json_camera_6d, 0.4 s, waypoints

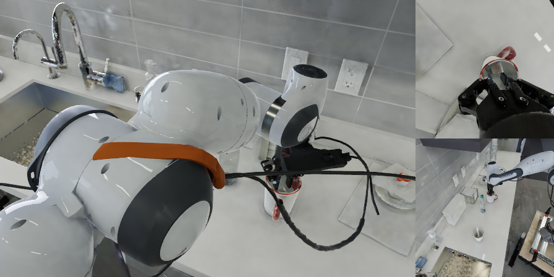R 200 121 899, -1 75 66, -98 13 -17, 33. Camera 950, 0 -75 -66
{"arm": {"position": [0.200, 0.121, 0.899], "rotation": [0.217, 0.651, -0.728, -0.976, 0.134, -0.171], "gripper": 0.033}}

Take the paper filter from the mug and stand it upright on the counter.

{"arm": {"position": [0.199, 0.120, 0.894], "rotation": [0.214, 0.647, -0.732, -0.977, 0.139, -0.162], "gripper": 0.033}}
